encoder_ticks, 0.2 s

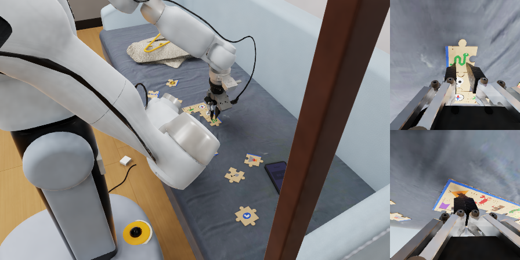R joints -21 75 -68 78 -91 17 -48, 397 84 11, 42 22 -88, -47 88 0, 0. L joints 1 -75 72 -33 -9 23 54, 556 243 16, -1 13 -99, -100 -5 0, 18. Camera 81 -682 823, 30 70 -64, 92 -40 -1
1809,2898,1277,2936,1011,2246,1501,0,2058,1195,2872,1674,1949,2308,2659,18

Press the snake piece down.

1809,2898,1277,2936,1011,2246,1501,0,2060,1192,2873,1682,1950,2304,2659,18
